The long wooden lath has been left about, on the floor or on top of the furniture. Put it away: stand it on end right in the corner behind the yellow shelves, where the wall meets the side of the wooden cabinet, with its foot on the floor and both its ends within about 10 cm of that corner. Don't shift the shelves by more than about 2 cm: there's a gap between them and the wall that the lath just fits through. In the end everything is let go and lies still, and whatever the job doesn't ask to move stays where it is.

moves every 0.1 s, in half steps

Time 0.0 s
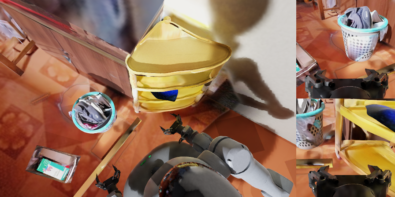C571 R521823329441561554565495576097e631744236 L436820258456557569585502552097e510745132

L496506507497508501500
L492512514493516500500
L479520520487526502500
L474526524484532504500
L471538522483538506494
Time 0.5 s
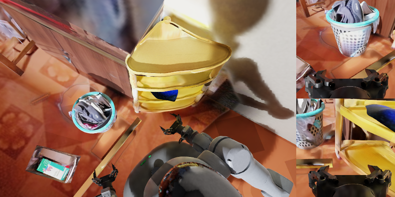C571 R521823329441561554565495576097e631744236 L433824263471564571594507533096e494749133

L477552523479542504494e360514508
L481564517476544505493e357510517
L484564516476544505500
L486566508476544502495
L482560510476544502500
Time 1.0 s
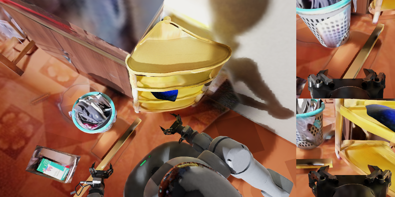C571 R521823329441561554565495576097e631744236 L430837267494575565599511495088e464751138

L479556508473542503500
L482552508473542503500
L483548506473542503495
L484550504471540502495
L492544505474536501494
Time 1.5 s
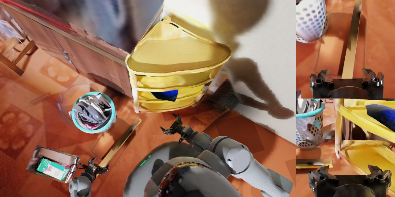C571 R521823329441561554565495576097e631744236 L427851269516590541588506453082e439752156

L499540506477532500500
L506530506484522500500
L503520507488516500500
L503512499493508500500
L500504504
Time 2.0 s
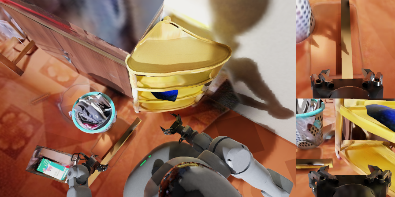C571 R521823329441561554565495576097e631744236 L427856270521594527579500439080e433754168

hold
hold
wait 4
L506528506500500500490
L512550512500500500490
L517550507499500497493
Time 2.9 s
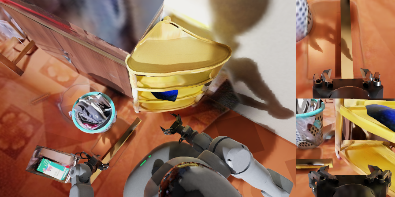C571 R521823329441561554565495576097e631744236 L429863272521594527579500439072e435757171

L509540505500498500491
L503534507500498500492
L509530505498500499494
L505526503
L502516504
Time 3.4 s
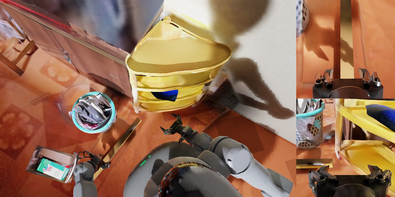C571 R521823329441561554565495576097e631744236 L430870274521594527580500440064e437760175

L503514502500500500494
L501512503502500501495
L504514505
L505516503
L506516501
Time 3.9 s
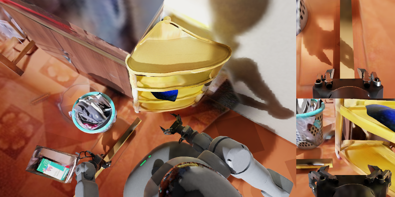C571 R521823329441561554565495576097e631744236 L431873274520594528580500440059e438762176

L502508501
L500502500500500500460
L500500500501500498460
L500500500501500498460
L500500500500500500468
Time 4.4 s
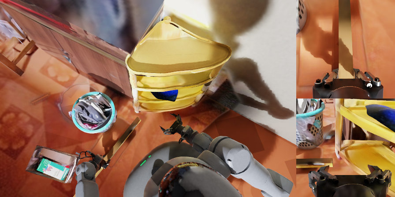C571 R521823329441561554565495576097e631744236 L431874275521594528580500440033e438762177

L500500500500500500468
L500500500500500500468
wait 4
R495494497501490498500 L497488498499502497490
R490486494502482497500 L494474494500504496490
R485474491501470494500 L489452491504506493490
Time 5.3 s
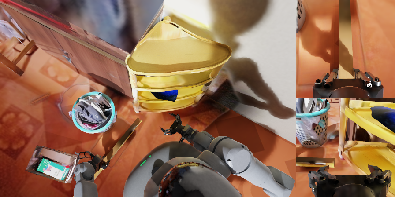C571 R519822327438562548557494582097e634742241 L431872273524593527579498438033e437760176

R480468483502460492500 L486436492506508490490
R477458477503452490500 L486424489506510490490
R475456467503446488500 L485420486506510490490
R471450462504444489495 L484414488509508489490
R469446463506444490495 L485414486510508487490
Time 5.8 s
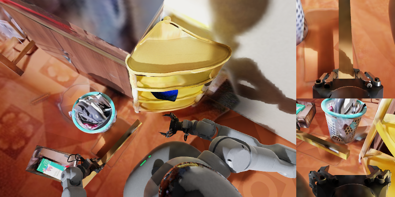C571 R513812318428567518516490598095e644735265 L428854269535589529573493432033e431753169

R471444459506444490494e519458637 L488416486509504485490
R470440461509444489500e507456641 L489418487509502485490
R473438463513444489500 L490418494512500484490
R474434466515446490500 L491416499515498483490
R480432474520448491500 L498416508516496481490
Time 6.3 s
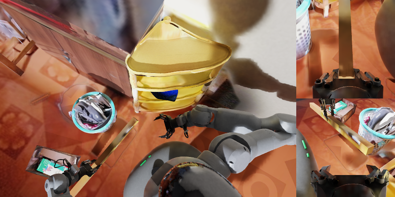C571 R506797309433574491468483593091e643725297 L426833267548579537572488432033e428746162

R484430479522448490500 L503416511516496481490
R493428491526450488500e464414623 L511418521520498482490e491474480
R501428503530452488500e459396615 L518422525522498483490e490474482
R515426518535454484495 L526428527519500483490
R523422528536458482495 L532428528519502483490
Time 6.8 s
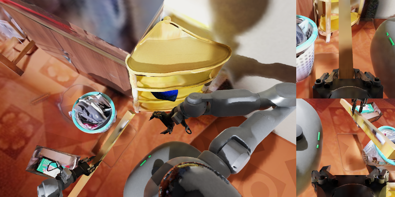C571 R505778309447583484431469566088e635705323 L431815272559563550572487431033e427742158

R529408541540460484495 L536428533522502483490
R534398548540462484500 L540430535524502484490
R522378546535462493500e498480503 L543432537524502484490e497498501
R518368536527460497500 L542434539522504483490e495498504
R507358535523460504500 L541438541521504484490
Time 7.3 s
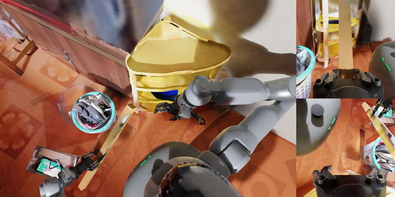C571 R513750316460591491411464526085e633691327 L441799281568543559569490428033e428743159

R502358532524460507500e500440496 L541438545521502484490
R498360531528464507500e501412487 L544438547522502483490
R498366534534468506500 L541438548522500483490
R484366535542472504494 L540440550522500483490e504518521
R470366531545474503494 L539440551521500484490e501518526
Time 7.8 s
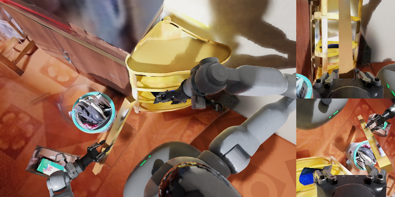C571 R511716323457590502411457486082e631669322 L451785293573522565568492427033e430749163

R451372520549474499495 L541444552521502484490
R433378511551476496500e445324423 L543444553521502484490
R426384503550474490500e426330417 L543446553521502484490
R424386503547476488500 L543446553521500484490
R421384504542476488500 L543446553520500482490
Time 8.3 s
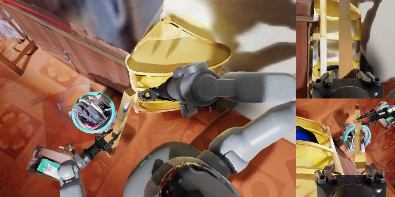C571 R494687324458586528416475451079e617633307 L462773306575501566566495425033e434757173

R424382503542476488500 L544448552520500482490
R432390504537480489495e426426440 L542448551521500484490e517528542
R440402499531484491495e434440442 L542448551521500484490e517526545
R455426501525490494495 L543446549519500483490
R467446497517492494500 L546446548520500482490
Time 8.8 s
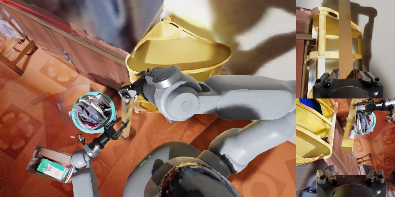C571 R481665325459580544424497435074e601618296 L472763318574481565566498424033e440765183

R482474499508496498500 L540450542518500485490
R491490499 L533454538515498486490
L523464528512498491490
L519472518510500492490
L507482509505500496490
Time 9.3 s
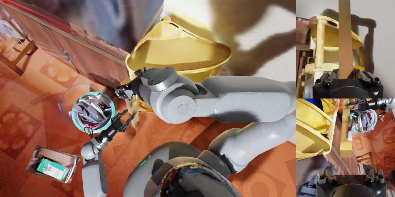C571 R479661325459579546425500434073e599616295 L481755326571467562566499425033e446770192

L501488503
L496490500
L497490498
L498490499
L498492499
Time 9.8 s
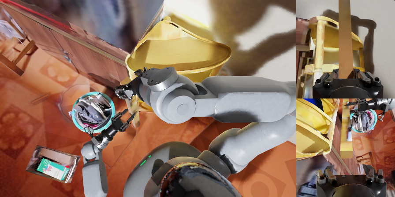C571 R479661325459579546425500434073e599616295 L481754327571466562566499424033e446770192

L497494501
L497494501
L497494501
L498494499
L498494499
L498494499
L498494499
L498494499
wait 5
R500528504500500500492
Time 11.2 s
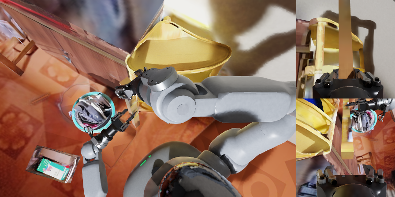C571 R478662325459578546425499434072e599616295 L481753327571466562566500425033e446770192

R498550508500500500492
R500560507499500497494
R501546505
R501530503
R501524503498500499491
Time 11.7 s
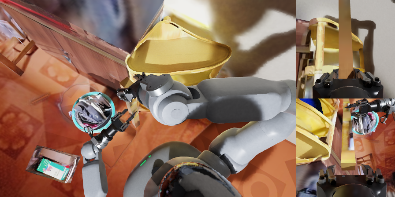C571 R478672326459579546425500434064e599617298 L481753327571466562566500425033e446770192

R501522503498500499491
R502522504500500500494
R502518501
R502518501
R501516503
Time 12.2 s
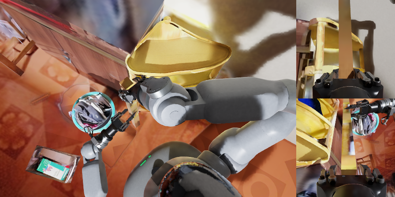C571 R478677326459578546425500434057e599618299 L481753327571466562566500425033e446770192

R501518503
R502514501
R502508501499500497460
R502502501500500500460
R501500503500502500460
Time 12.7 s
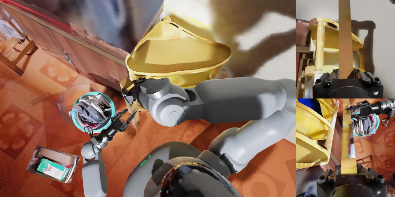C571 R478679326459579546425500434035e599618300 L481753327571466562566500425033e446770192

R502500501500502500466
R502500501500500500466
R502500501501500498466
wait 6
L500502500500500500535
L500502500500500500535
L500502500500500500531
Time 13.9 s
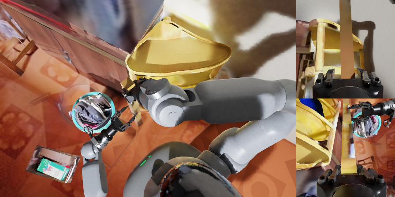C571 R478680327460579546425501434035e599618299 L480753327571465562566500425060e446770192

R494496499 L502504501500500500513
R496496500 L502504501
R497496501 L502506501
R497496501 L502506501
R497496501 L502506501
R517494503 L498506496494496499519
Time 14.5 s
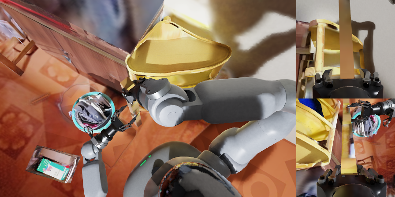C571 R478679327460579546425501434035e600619299 L480752327570465562566500425070e447770191

R534492506 L494506494492492498519
R565490508500502500490 L489510487488484497516
R584492508498504499490 L488512486481480496506
R602494505498512499490 L489522484479478497500
R610498503497520501490 L488526488479476497500
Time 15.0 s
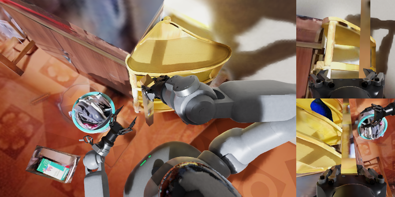C571 R498677328464580549421501439035e615626297 L476755325557473578578488439088e449769178

R613504502499528502490 L487532487478474494500
R612510504497534501490e565528425 L487532487478474494500
R602518505498536499490e552516408 L488532486477476496506
R598524512500540500490 L488528486477476496506
R591532515498540499490 L488526486480478495506
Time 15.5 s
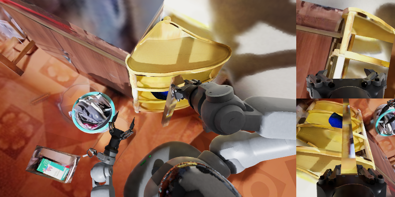C571 R524680330480580557406500467035e629633282 L471763323535487593589474463093e455766164

R583534512498538499490e520508423 L492524486481480496500
R584532515498538499490e515506409 L493520489485486498500
R592530522501540498490 L499514490489490498500
R597534525501540498490 L499510495494494499500e515500490
R598534528501540498490e508512428 L503508495
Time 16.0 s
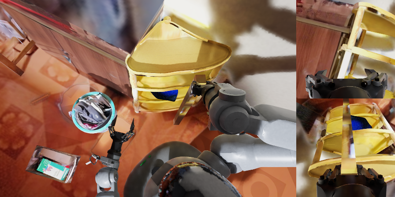C571 R544687334498580560400499497035e633636269 L469766321525495597592469475094e459765158

R604532529499538497490e502512418 L501504498
R612530531499540497490 L503506499
R613530532499538497490 L503506499
R610530530499534497490e498514441 L503506499
R606526537498530499490e490506438 L503506499
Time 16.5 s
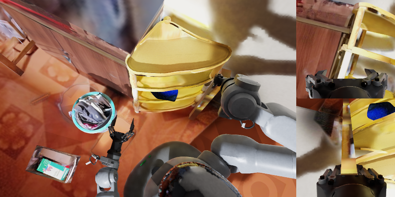C571 R573694344519579558405501531035e634640253 L469766321525496597592469475094e460765158

R609522544500530500490 L503506499
R596514562499524502490 L503504499
R582510574500518504490e482480499 L501504498
R569508587500512504490e472464509 L501504498
R573506588499514502490 L503504499
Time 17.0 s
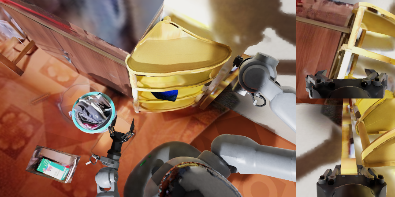C571 R594696362528578555411500546035e631637251 L469766321525496597592469475094e460765158

R563510582497512501490 L501504498
R549514574499508502490e476466537
R537514552e470464519
R536508533498506499490
R520504517
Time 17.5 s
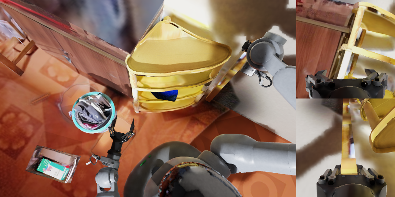C571 R605698376531579553414500551035e628631259 L469766321525496597592469475094e460765158

R505502508
hold
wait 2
R501500505
R506500510
R507500511
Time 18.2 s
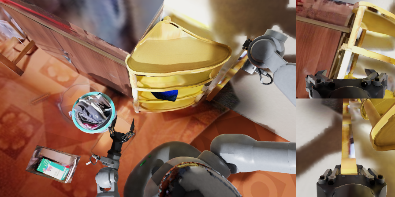C571 R606698378531579553414500551035e628631260 L469766321525496597592469475094e460765158

R507500511e490490501
R506500513e487488502
R510498511
R510498511
R509498512
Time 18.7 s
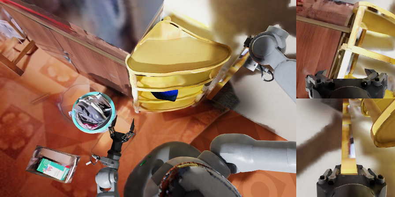C571 R607698381531579553414500551035e626630261 L469766321525496597592469475094e460765158

R507500511
R500500500
R500500500500500500490
hold
hold
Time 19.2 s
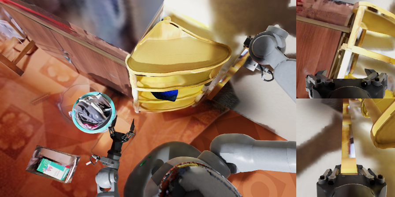C571 R607699381530580552413500550035e626629262 L469766321525496597592469475094e460765158

hold
hold
R472498511
R445496526
R447496527503500499490
R450496529
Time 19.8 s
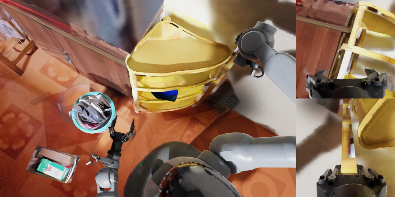C571 R599699385531579553414500551035e622626269 L469766321525496597592469475094e460765158

R444498532
R434498537e454470554
R435496538e451470552
R435494538
R433494539
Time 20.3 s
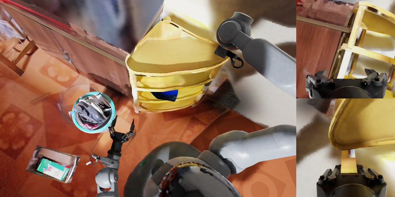C571 R583699394531579552414500551035e612620282 L469766321525496597592469475094e460765158

R447494531
R448496532
R442496535
R443496534
R443494534
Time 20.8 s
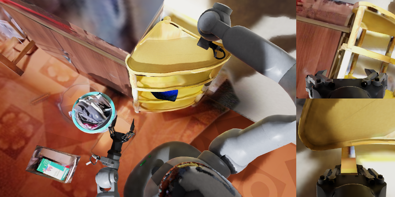C571 R570699401531579552414500551035e602617293 L469766321525496597592469475094e460765158

R441494537
R444494532e442490531
R446492533e441492528
R441492537
R445494535
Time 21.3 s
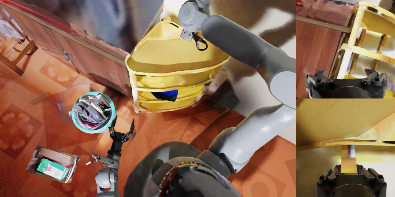C571 R557699409531579552414500551035e588615302 L469766321525496597592469475094e460765158

R443492534
R439492536
R443494534
R443494534
R439494536
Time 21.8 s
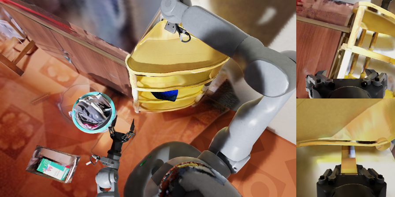C571 R541699418531579552414500551035e575617311 L469766321525496597592469475095e460765158

R453494528
R456494527
R449498530e443514522
R437502535500496500490e441516525
R443498534502494501490
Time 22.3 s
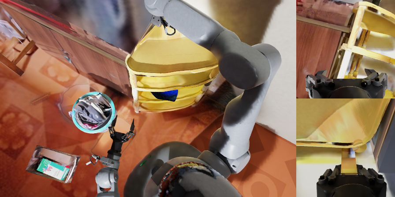C571 R528700426530580552413500550035e563621317 L469766321525496597592469475095e460765158

R463496522
R478500510502482501490
R484504507503466499490
R490510501502462501490
R494516499499464502490
